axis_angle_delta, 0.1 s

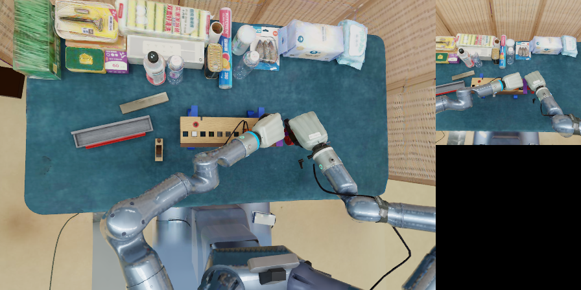R 419 -146 180, -12 21 -97, 92 40 -2, 0, tips -13 101 103, -34 106 135, -40 78 98, -55 78 85, -68 79 71. L 420 -57 157, 1 -7 -100, 30 -95 7, 0, tips -9 101 103, 11 107 141, 17 79 86, 33 80 75, 51 81 71. Camera 352 246 948, 4 -20 -98, -1 -98 20

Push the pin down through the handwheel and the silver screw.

right position: -0.2 -0.1 -0.2; rotation: -0.21 0.98 -0.01 0.8; index: 0.0 0.0 0.0
left position: -0.1 0.4 -0.5; rotation: 0.87 0.42 0.27 1.0; thumb: 0.0 0.0 0.0; index: 0.0 0.0 0.0; little: 0.0 0.0 0.0
